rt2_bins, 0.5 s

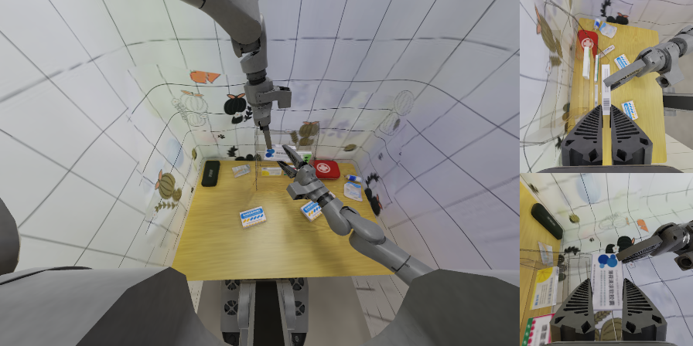R 499 -70 285, 85 52 3, 8 -18 98, 75. L 510 -10 335, -6 -18 -98, -100 -3 7, 18. Base. Head 0 53. Camera 53 25 745, 60 1 -80, 1 -100 0

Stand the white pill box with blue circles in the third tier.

0 128 129 129 128 128 128 8 127 127 128 128 128 128 225 128 128 128 128 128
